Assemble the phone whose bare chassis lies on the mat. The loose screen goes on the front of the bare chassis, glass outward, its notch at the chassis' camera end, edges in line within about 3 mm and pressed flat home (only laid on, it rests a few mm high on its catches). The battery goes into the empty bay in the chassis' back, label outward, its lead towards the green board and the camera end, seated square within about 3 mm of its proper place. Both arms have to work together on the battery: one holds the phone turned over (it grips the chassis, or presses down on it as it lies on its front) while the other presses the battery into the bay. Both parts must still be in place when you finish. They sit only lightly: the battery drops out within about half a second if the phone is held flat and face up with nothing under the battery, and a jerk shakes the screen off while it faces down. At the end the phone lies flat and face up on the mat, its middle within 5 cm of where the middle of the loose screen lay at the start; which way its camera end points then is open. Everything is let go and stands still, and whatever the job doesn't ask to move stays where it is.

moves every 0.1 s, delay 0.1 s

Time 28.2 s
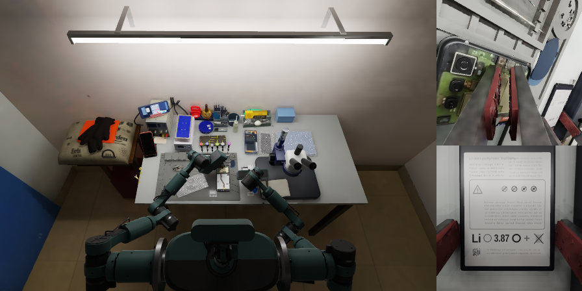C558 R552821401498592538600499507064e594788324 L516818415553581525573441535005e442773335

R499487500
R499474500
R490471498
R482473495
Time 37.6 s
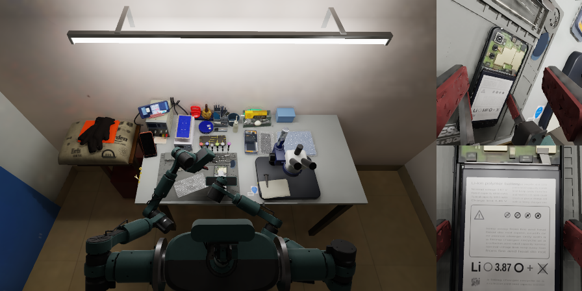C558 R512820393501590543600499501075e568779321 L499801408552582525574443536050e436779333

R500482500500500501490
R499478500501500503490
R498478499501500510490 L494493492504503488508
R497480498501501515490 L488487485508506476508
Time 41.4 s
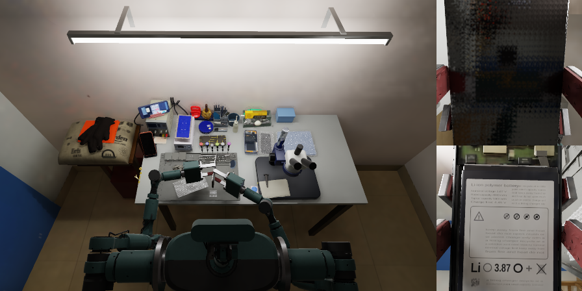C558 R504785386415501553501600500075e586803280 L504785394598501518501400502075e432797309

hold
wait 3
R500500500500500500514
R500500500500500499512
R500501500500500499509
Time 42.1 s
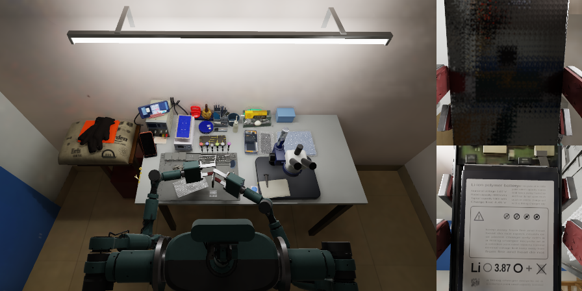C558 R504785386415501553501600500077e586803280 L504785394598501518501400502075e432797309

hold
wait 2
R512500493
R523500486
R532501481 L505512502501500506490
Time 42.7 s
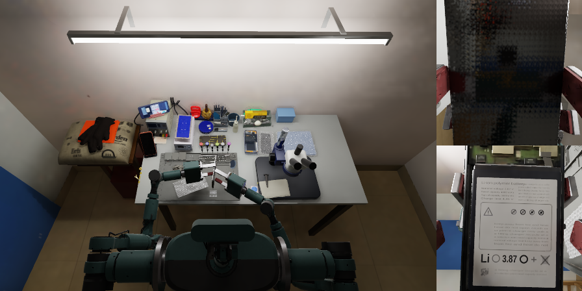C558 R507784384415501553501600501088e587804278 L505785394598501518501400502075e432797309

R535500478 L509525505502500512490
R538500477 L510529506502500514490
R540499477 L510529506503500514490
R541498476 L509529505503500515490
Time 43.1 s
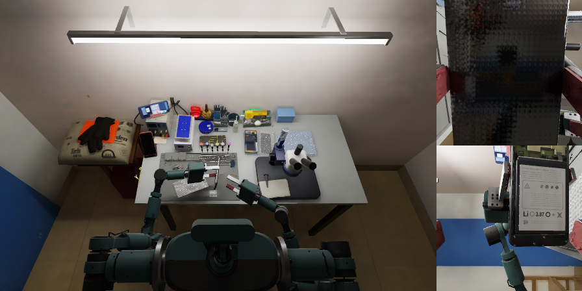C558 R522783375415501553501600500088e597805269 L508795395597517518517402500075e432796311

R542498475e536498475 L508529504503500517490
R542497476e538496475 L505529503503500522490
R542498476 L502528501503500526490
R524499486 L501519501505500531490
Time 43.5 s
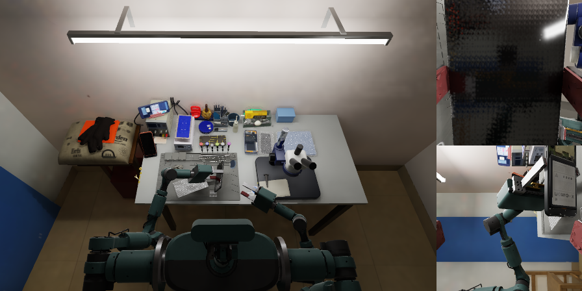C558 R540782365415501553501600500088e610805259 L510808397588544519545411497075e433794314

R506501496 L501511501505500535490
L501510501506501539490
L500513502507501543490
L500514502507500543490
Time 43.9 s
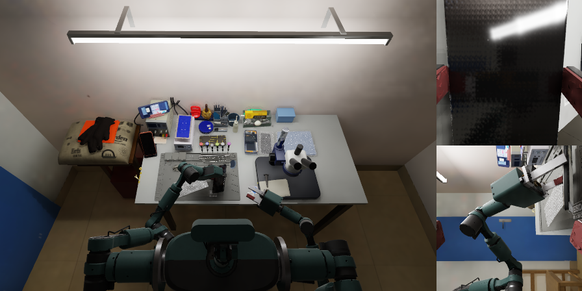C558 R544782363416501553501600500088e615804256 L510815397552582523585448492075e440786323

L501513502507500541490
Re508499501 L501511502504501528490
Re509499501 L501508502502501516490
L500504501501500507490
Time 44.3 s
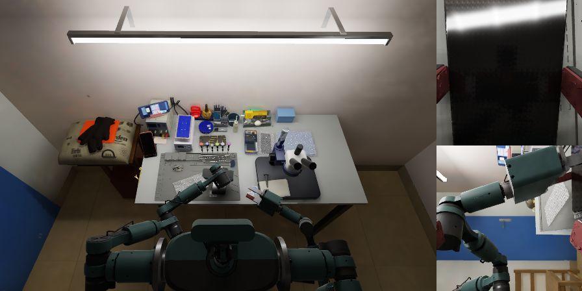C558 R544782362415501553502600500088e616804256 L511820397508596528599495489075e452773331

hold
hold
hold
hold
L500499500
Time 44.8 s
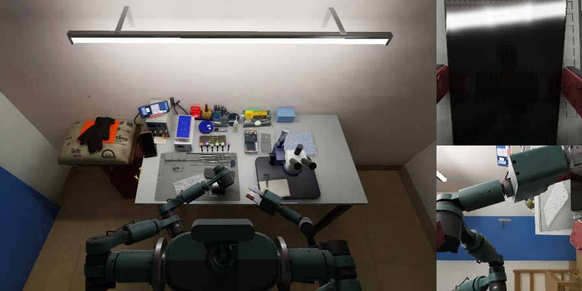C558 R544782362415501553502600500088e616803256 L511821397504596529599499489075e454770331

L500499500500500500514
L500500500500500500513
L500500500500500500509
hold
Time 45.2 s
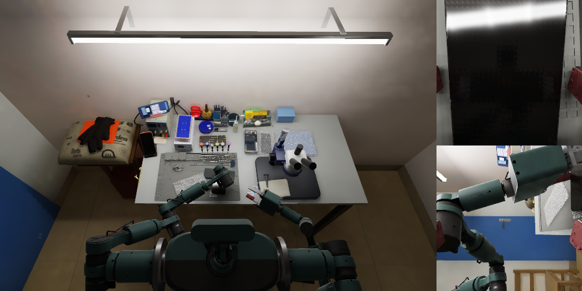C558 R544782362415501553502600500088e616803256 L510821397504596529599499489088e454770331

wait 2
L499487500
L499475499
L492468496
L486466493
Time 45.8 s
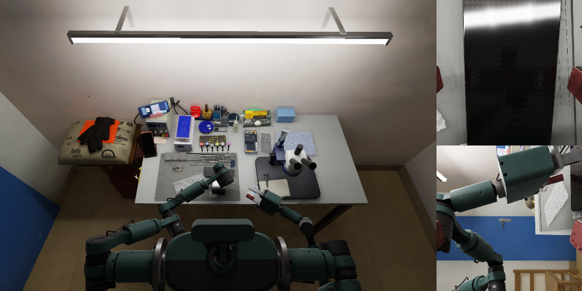C558 R544782362415501553502600500088e616803256 L509814397504596529599499489088e453770332

L475468488
L468469484
L465475484
L466478485
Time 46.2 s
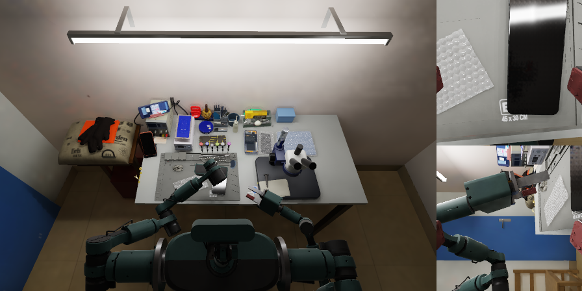C558 R544782362415501553502600500088e616803256 L499800392504596529599499489088e450772333

L472484490
L478488494e496505498
L488494497e500503497
L497498499
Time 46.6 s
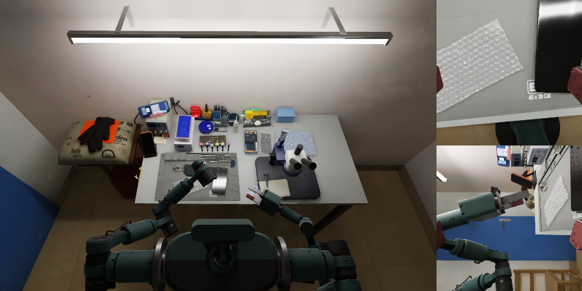C558 R544782362415501553502600500088e616803256 L488793388503596529599500489088e446775332

hold
hold
hold
hold
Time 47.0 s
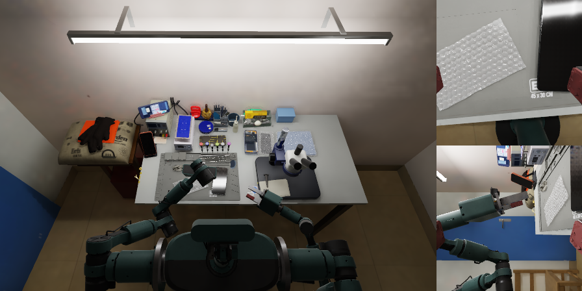C558 R544782362415501553502600500088e616803256 L487793387503596529599500489088e446775332

hold
hold
hold
hold
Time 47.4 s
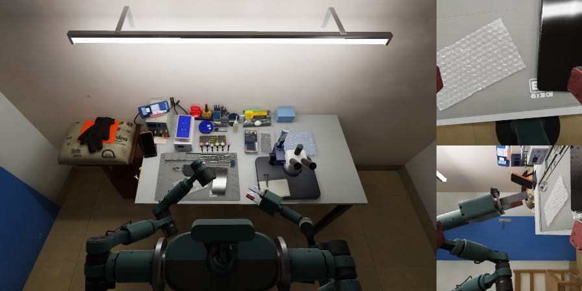C558 R544782362415501553502600500088e616803256 L487793387503596529599500489088e446775332

hold
hold
hold
hold
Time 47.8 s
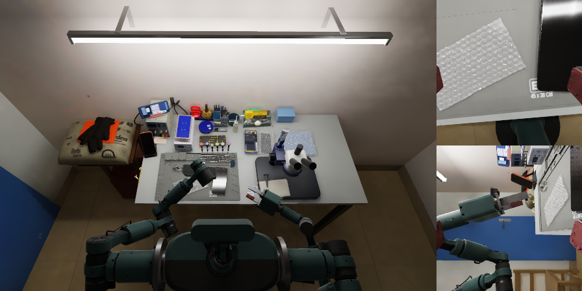C558 R544782362415501553502600500088e616803256 L487793387503596529599500489088e446775332

done
